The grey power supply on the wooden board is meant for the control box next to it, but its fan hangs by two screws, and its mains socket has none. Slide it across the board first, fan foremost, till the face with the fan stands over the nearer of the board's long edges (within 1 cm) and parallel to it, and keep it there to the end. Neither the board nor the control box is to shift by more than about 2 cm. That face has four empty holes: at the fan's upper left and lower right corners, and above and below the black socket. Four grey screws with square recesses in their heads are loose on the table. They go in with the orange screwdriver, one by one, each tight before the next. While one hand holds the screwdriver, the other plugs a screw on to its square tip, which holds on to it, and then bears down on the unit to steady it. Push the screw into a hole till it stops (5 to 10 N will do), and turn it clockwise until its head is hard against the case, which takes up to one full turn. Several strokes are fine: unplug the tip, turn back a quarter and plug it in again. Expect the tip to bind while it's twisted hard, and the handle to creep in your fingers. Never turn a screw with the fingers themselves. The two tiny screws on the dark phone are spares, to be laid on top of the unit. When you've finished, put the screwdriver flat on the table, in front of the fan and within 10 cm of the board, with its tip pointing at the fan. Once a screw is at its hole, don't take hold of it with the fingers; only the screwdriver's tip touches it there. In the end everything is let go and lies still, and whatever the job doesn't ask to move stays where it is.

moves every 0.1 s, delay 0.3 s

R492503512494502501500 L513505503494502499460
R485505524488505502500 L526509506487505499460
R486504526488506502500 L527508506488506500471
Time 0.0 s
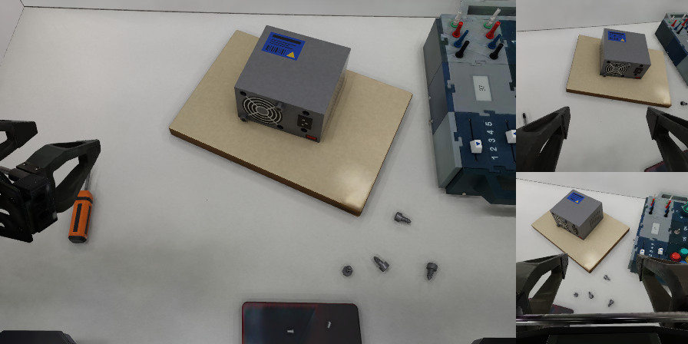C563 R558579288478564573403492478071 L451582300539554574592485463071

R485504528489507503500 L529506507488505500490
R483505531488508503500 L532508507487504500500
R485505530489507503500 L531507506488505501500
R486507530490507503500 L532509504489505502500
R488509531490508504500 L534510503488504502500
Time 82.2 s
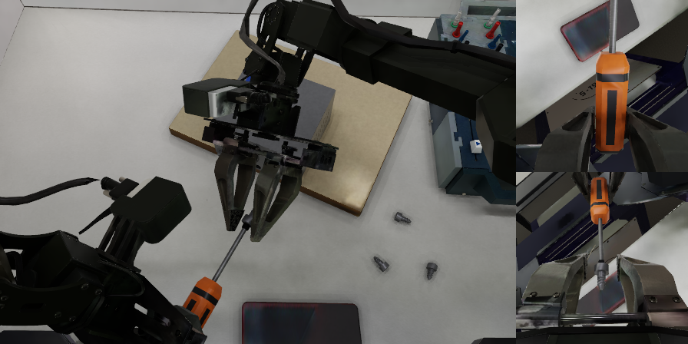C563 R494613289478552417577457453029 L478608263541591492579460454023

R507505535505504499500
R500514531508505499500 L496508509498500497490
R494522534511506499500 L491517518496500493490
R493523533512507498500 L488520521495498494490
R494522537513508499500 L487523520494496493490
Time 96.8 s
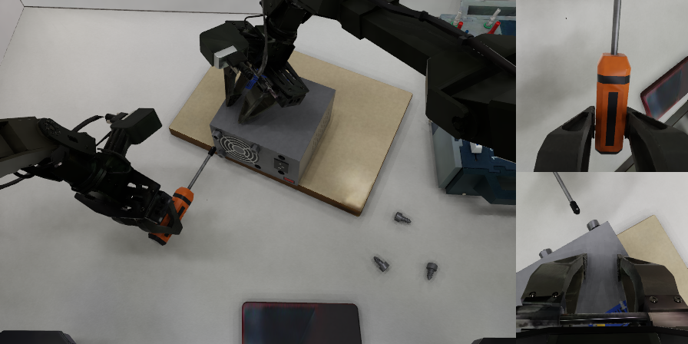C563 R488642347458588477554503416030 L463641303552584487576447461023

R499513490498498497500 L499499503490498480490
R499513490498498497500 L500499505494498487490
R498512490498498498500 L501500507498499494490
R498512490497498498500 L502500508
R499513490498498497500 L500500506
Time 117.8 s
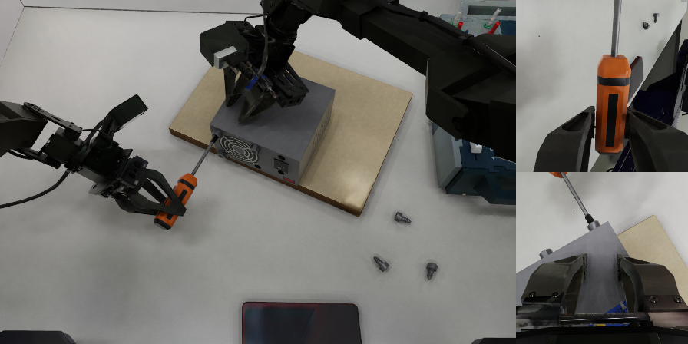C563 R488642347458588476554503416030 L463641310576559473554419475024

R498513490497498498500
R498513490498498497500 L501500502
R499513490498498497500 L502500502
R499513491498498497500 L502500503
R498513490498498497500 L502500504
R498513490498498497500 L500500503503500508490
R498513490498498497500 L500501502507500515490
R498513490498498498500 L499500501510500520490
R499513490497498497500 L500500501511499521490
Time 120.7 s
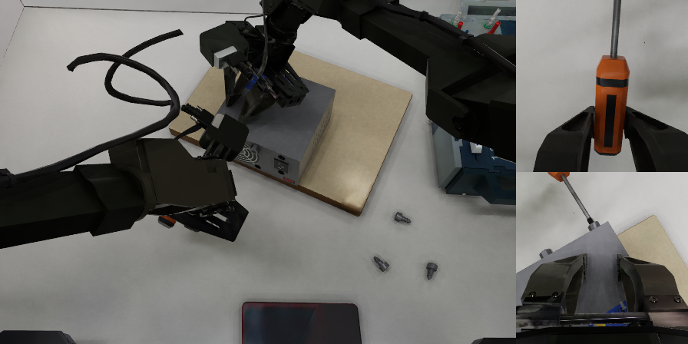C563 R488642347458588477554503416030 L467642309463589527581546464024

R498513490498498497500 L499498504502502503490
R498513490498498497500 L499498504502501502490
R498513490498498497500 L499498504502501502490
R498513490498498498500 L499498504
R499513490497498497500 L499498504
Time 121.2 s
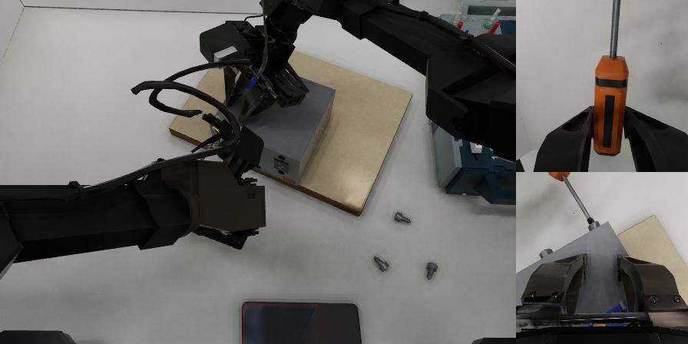C563 R488642347458588477554503416030 L468643309450580533573560467024

R499513490497498497500 L499499503
R499513490497498497500 L499499503
R499514490497498497500 L499498504
R499514490497498497500 L499498504
R499513490498498497500 L499498504
R499513490498498497500 L499498503
R499513490498498497500 L499498504
R498513490498498498500 L500499503
R499513490498498497500 L499499503
R498513490498498497500 L499499503499501495490
R499513490498498497500 L500499502497501489490
R499513490498498497500 L499499501495501487490
R499513490497498497500 L499499500495501488490
R498512490497498498500 L497499497498501493490
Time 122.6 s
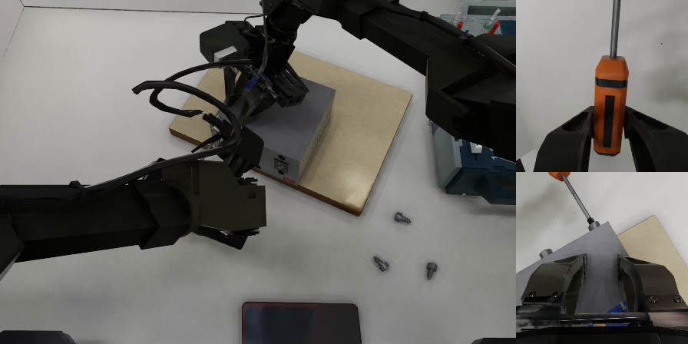C563 R488642347458588476554503416030 L468643309451581532574558466024

R498513491498498498500 L495499494500501496490
R500502493498498497500 L493498491
R502491497498498497500 L493499488
R503478496498499497500 L492498486
R501464498499501498500 L491500484
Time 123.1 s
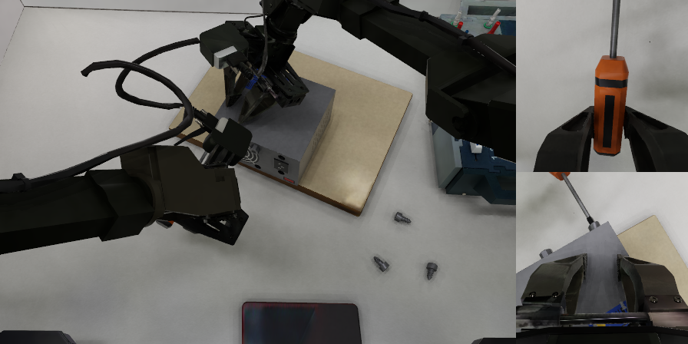C563 R488642347459588476554503416030 L467642308462588529580547463024

R500458498499502499500 L491500485
R504463493498507495500 L498493480496500494490
R510474488496512490500 L504486476493501487490
R512486483495514488500 L508482474491501482490
R512495478494514487500 L509482473490501481490
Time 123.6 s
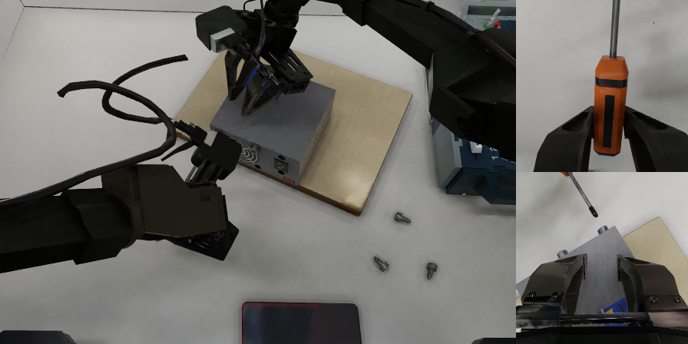C563 R490634345463589472553495415030 L464641303463589528581546463024

R513499476495514487500 L508482473490500481490
R514501475495514487500 L507482474490499481490
R515502475496515486500 L507483474489500481490
R516503475497515486500 L508483474489500481490
R518504475497515486500 L508483474489499482490
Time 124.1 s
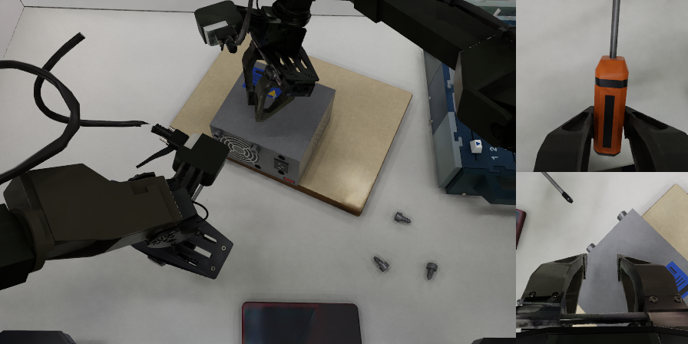C563 R497631339474592471529479407030 L468632292489598516588517456024

R518505475498516486500 L509483474489499482490
R519506475498516486500 L509484474489500481490
R520508474498515486500 L509483474489500481490
R521509473499515486500 L510483474489499481490
R521511473499515486500 L510484474489499482490
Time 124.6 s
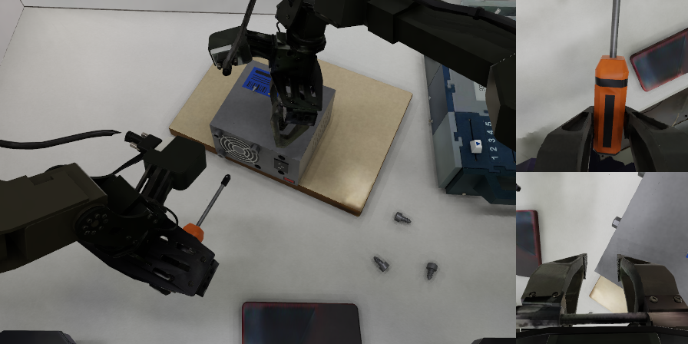C563 R506633329487595471497470405030 L472622282518598500588484454024

R522512472500515486500 L510484475489500482490
R524513472500515486500 L510484475489500482490
R525515471500515485500 L511484475488500481490
R525516471500515485500 L511484474488500481490
R527517469501514485500 L507491483492499488490
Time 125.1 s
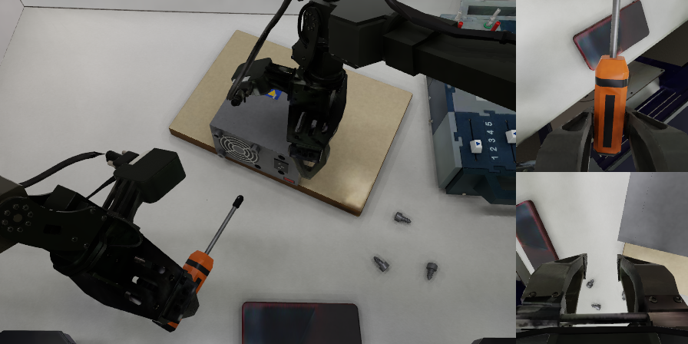C563 R516637319501595470465472410030 L475613271545588485578453458024

R528516469502513486500 L503498493495499495490
R519511478502508490500 L501503499
R520511478502508490500 L500504500
R523513474503510489500 L500505500
R521511477502508491500 L500505501
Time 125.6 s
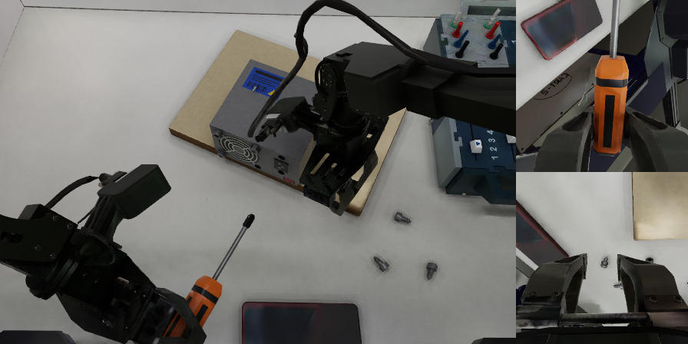C563 R527644307514594470440484422030 L477607264561576477566435463024

R519515478502506492500 L500505501
R518518479502505492500 L500505501
R517519480502504493500 L499505501
R513515483501502495500 L500505501
R510515487500501497500 L499504500
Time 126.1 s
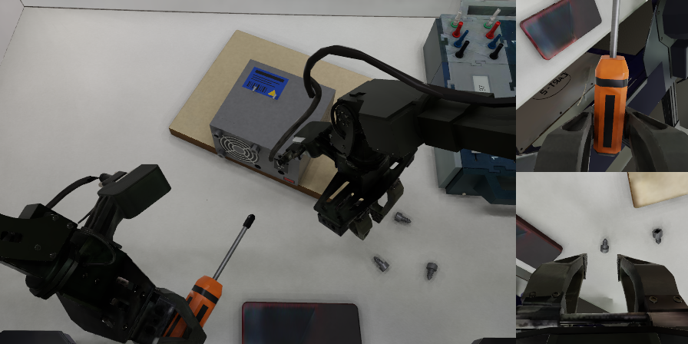C563 R535648300521593471427495432030 L478607264561575476566435463024

R507515490 L500503500
R505515492 L500503500
R506515491 L500503500
R506513491 L500503500
R506513490498499498500 L500503500
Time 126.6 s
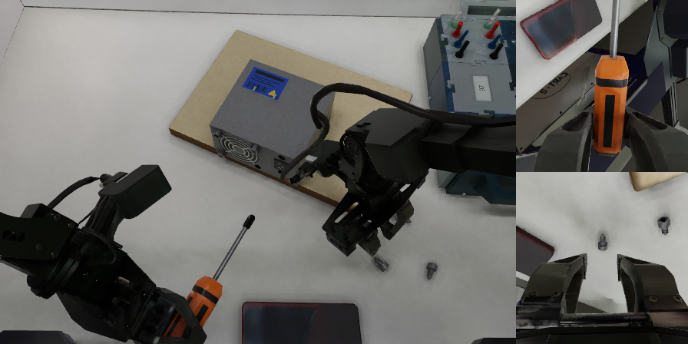C563 R539654296523593472424500435030 L478607264561575476566435464023

R506513491498499498500 L500503501
R506513491498499497500 L500502500
R506510492
R505507492
R504505492
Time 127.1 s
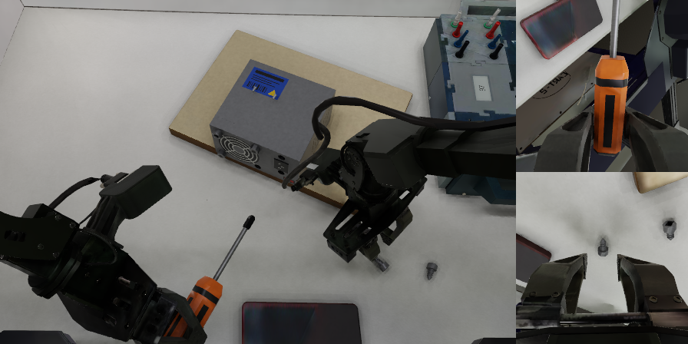C563 R539658295523593472424500435030 L478608264561575476566435464023

R505505492
R505505492
R504504493
R504504493
R504505492
R504505492
R504504492
R504504493
R504504492
R504504492
R508511488498498498500
R510517485498498497500
R511519484497498497500
R510517485497498497500
R509515487498498497500
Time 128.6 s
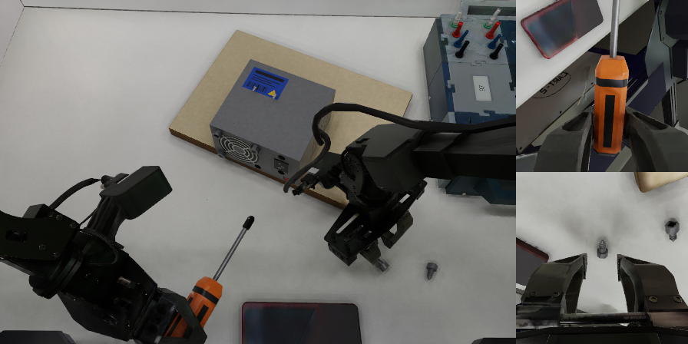C563 R540660294524593472424500435030 L477608264561575476567434464023

R508513488498498497500
R508512489498499498500
R507512489498499498500
R506510490498499498500
R507510489498499498500
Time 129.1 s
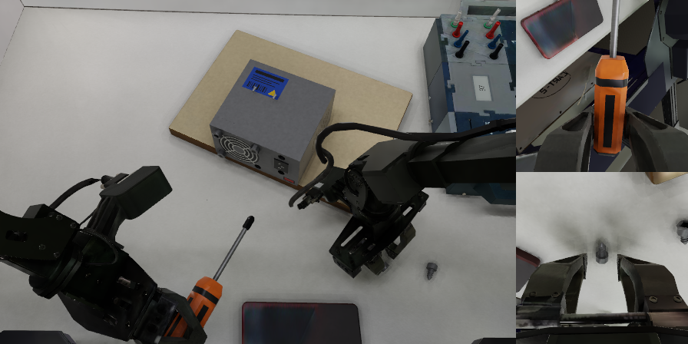C563 R542665292526592472425501434030 L477608264561575476567434464023

R507509489498499498500
R507508490498499498500
R506505491498499498500
R506504491498499498500
R506504491498499498500
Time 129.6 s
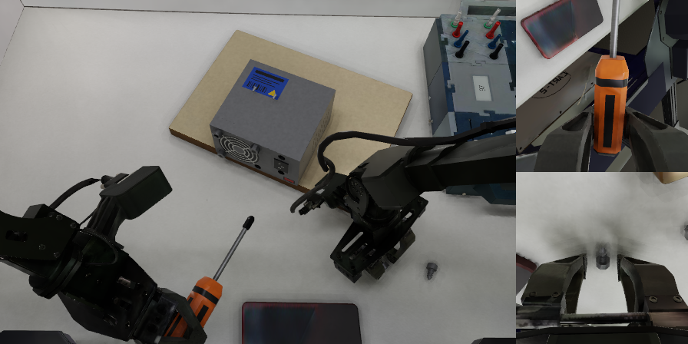C563 R543668291525592472425501434030 L477608264561575476567434464023

R506504491498499498500
R506504491498499498500
R506504491498499498500
R506504491497499497500
R506504492498499498500
R505503492498499498500
R505503492
R505503492
R505503492
R505503492
R505503492
R504502494
R503502495
R501501497
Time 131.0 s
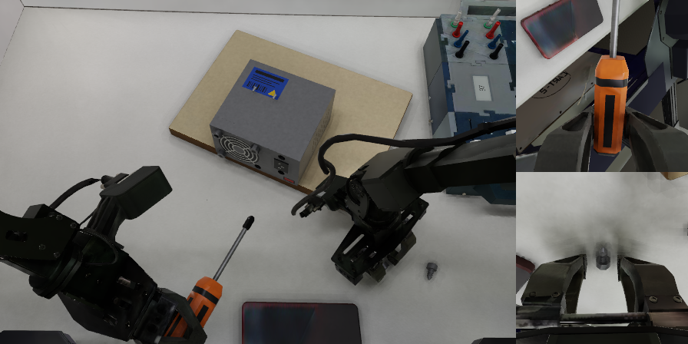C563 R543668290526592471425501434030 L477608264561575476567434464023

R501501497
R502501497
R501501497
R501501497
R501501497
R501501497
R501501497
R501501497
R501501497
R501500498
R500500499
R498499501500500500500
R497499502
R496498503501501501500
R496497505
